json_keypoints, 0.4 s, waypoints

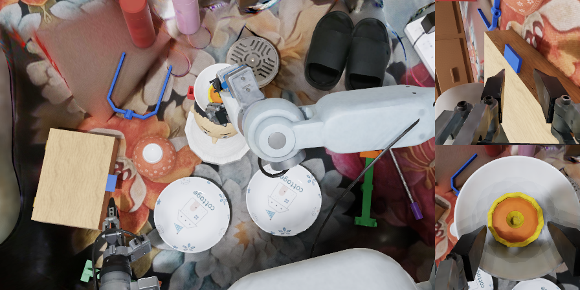R 442 -30 327, 48 13 -87, 25 -97 0, 63. L 320 264 84, 88 -7 -46, -46 4 -89, 29. Camera 118 64 1436, 21 -5 -98, -24 -97 0
{"right": {"points": [384.8, -45.8, 431.8, 431.4, 9.8, 327.6, 452.5, -70.7, 327.3]}, "left": {"points": [214.5, 272.7, 139.3, 309.1, 265.3, 61.9, 331.8, 263.4, 105.2]}}

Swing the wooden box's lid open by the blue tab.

{"right": {"points": [365.2, -50.0, 471.0, 412.4, 6.4, 367.4, 433.8, -74.2, 366.9]}, "left": {"points": [214.6, 272.5, 139.5, 308.8, 265.1, 61.4, 332.1, 263.1, 105.7]}}
